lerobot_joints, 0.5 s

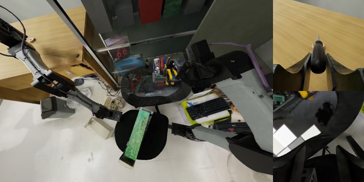R joints 33 86 94 -76 23 51, 279 -176 229, 50 -13 -86, -35 -93 -6, 51. L joints 58 126 136 -2 0 0, 347 862 423, 52 84 14, 85 -53 0, 24. Camera 18 10 657, 32 16 -93, 20 -98 -10
{"right_j1.pos": 33.1, "right_j2.pos": 86.3, "right_j3.pos": 93.7, "right_j4.pos": -75.6, "right_j5.pos": 22.7, "right_j6.pos": 50.6, "right_grip.pos": 59, "left_j1.pos": 57.7, "left_j2.pos": 125.7, "left_j3.pos": 136.1, "left_j4.pos": -2.0, "left_j5.pos": -0.5, "left_j6.pos": -0.2, "left_grip.pos": 27}

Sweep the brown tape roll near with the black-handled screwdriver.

{"right_j1.pos": 33.1, "right_j2.pos": 86.3, "right_j3.pos": 93.7, "right_j4.pos": -75.6, "right_j5.pos": 22.7, "right_j6.pos": 50.6, "right_grip.pos": 60, "left_j1.pos": 57.7, "left_j2.pos": 128.6, "left_j3.pos": 139.2, "left_j4.pos": -8.3, "left_j5.pos": -0.4, "left_j6.pos": -0.1, "left_grip.pos": 0}
